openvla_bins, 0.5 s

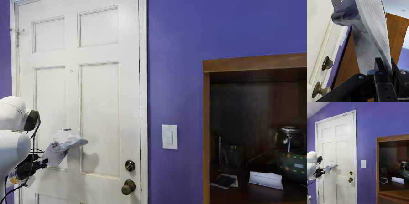R -576 321 952, 89 -43 -17, -31 -29 -91, 9. Camera -100, -1 -100 -2

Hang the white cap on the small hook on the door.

128 128 128 129 128 128 0
